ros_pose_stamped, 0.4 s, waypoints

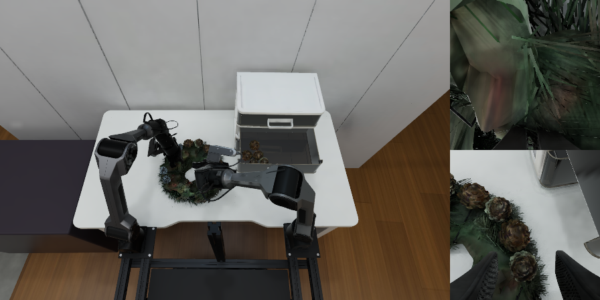R 248 -12 155, 58 -17 -79, -24 -97 3, 47. L 318 153 51, -22 -33 -92, 96 10 -27, 1. Camera -184 -22 1040, 49 -2 -87, -2 -100 1
right_pose: {position: {x: 0.2477, y: -0.0125, z: 0.1552}, orientation: {x: 0.940, y: -0.112, z: 0.317, w: 0.054}}
right_gripper: {position: 0.0469}
left_pose: {position: {x: 0.3175, y: 0.1527, z: 0.0505}, orientation: {x: 0.641, y: 0.740, z: -0.203, w: 0.025}}
left_gripper: {position: 0.0014}

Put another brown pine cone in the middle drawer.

right_pose: {position: {x: 0.2241, y: -0.0027, z: 0.1207}, orientation: {x: 0.945, y: -0.114, z: 0.298, w: 0.078}}
right_gripper: {position: 0.0476}
left_pose: {position: {x: 0.3027, y: 0.1640, z: 0.0272}, orientation: {x: 0.644, y: 0.737, z: -0.203, w: -0.008}}
left_gripper: {position: 0.0030}
